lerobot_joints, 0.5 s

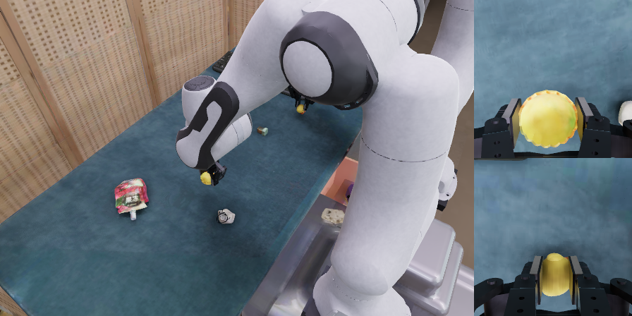R joints -5 9 -4 -155 5 164 27, 401 -318 49, 1 1 -100, -100 -7 -1, 19. L joints -6 12 -4 -143 1 155 45, 465 161 80, 0 -1 -100, -98 20 -1, 41. Camera 36 654 864, 38 -56 -74, -83 -56 0
{"right_j1.pos": -4.5, "right_j2.pos": 8.7, "right_j3.pos": -4.3, "right_j4.pos": -155.0, "right_j5.pos": 4.8, "right_j6.pos": 164.2, "right_j7.pos": 27.3, "right_grip.pos": 23, "left_j1.pos": -5.9, "left_j2.pos": 11.6, "left_j3.pos": -4.2, "left_j4.pos": -142.9, "left_j5.pos": 0.6, "left_j6.pos": 154.5, "left_j7.pos": 45.5, "left_grip.pos": 48}

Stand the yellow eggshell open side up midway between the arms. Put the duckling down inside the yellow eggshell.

{"right_j1.pos": -3.4, "right_j2.pos": 0.7, "right_j3.pos": -3.6, "right_j4.pos": -157.7, "right_j5.pos": 0.2, "right_j6.pos": 158.5, "right_j7.pos": 23.4, "right_grip.pos": 0, "left_j1.pos": -11.3, "left_j2.pos": 6.4, "left_j3.pos": -8.1, "left_j4.pos": -148.5, "left_j5.pos": 2.0, "left_j6.pos": 154.8, "left_j7.pos": 40.0, "left_grip.pos": 1}
